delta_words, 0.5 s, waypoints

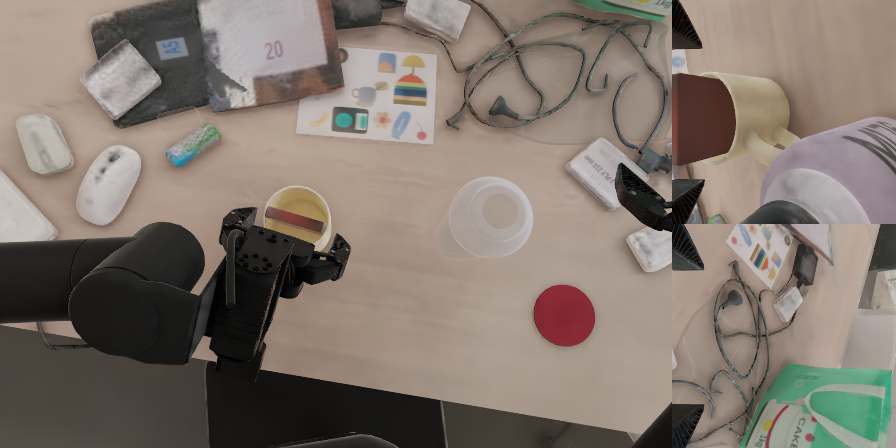R 387 624 207, -33 56 76, 91 -2 41, 108. L -52 706 118, 12 88 46, -95 -3 30, 108. Camera 807, 0 99 17, 100 0 0

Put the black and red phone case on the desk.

R right 1 down 1 near 2 tipaway 0 L left 1 up 1 away 4 tipaway 0 close 46
